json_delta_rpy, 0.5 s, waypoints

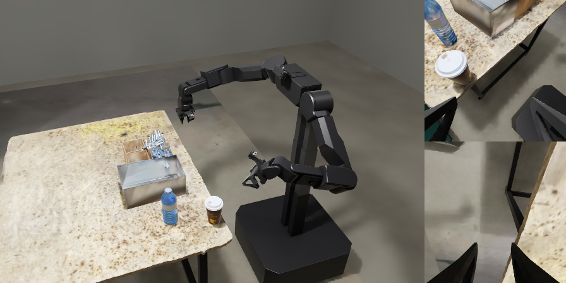R 583 -440 71, 2 -10 -99, 99 16 1, 41. L 496 331 211, 54 -54 -65, -70 -71 1, 90. Base. Camera 1062 1511 1290, -26 -78 -56, -95 32 0

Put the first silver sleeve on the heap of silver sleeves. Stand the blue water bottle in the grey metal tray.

{"right": {"position": {"x": 0.3, "y": 0.2, "z": 0.3}, "rotation": {"roll": 0.0, "pitch": -0.1, "yaw": 0.0}, "grip": 0.40}, "left": {"rotation": {"roll": 0.0, "pitch": -0.1, "yaw": 0.1}}, "base": {"forward": 25.2, "left": 0.0, "turn_left": 0.0}}
